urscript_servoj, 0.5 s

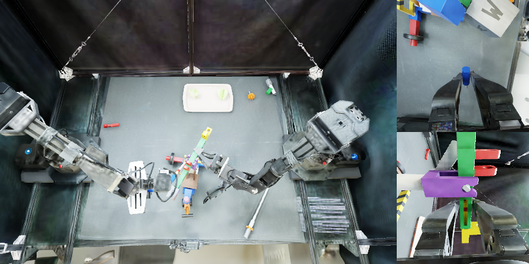R joints 28 15 41 -116 75 57, -31 -18 186, 51 86 1, -5 2 100, 18. L joints -32 -2 23 13 60 -42, -151 144 142, 8 -25 -97, -99 -8 -6, 12. Camera -319 -5 974, 41 -2 -91, -2 -100 2
servoj([0.4942, 0.2611, 0.7127, -2.0199, 1.3032, 0.9976]) # right
rq_move(180) # right
servoj([-0.5518, -0.0325, 0.4005, 0.2322, 1.0421, -0.7350]) # left
rq_move(206) # left

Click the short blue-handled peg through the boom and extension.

rq_move(255) # right
servoj([-0.4944, -0.0486, 0.4082, 0.2391, 1.0338, -0.9501]) # left
rq_move(255) # left
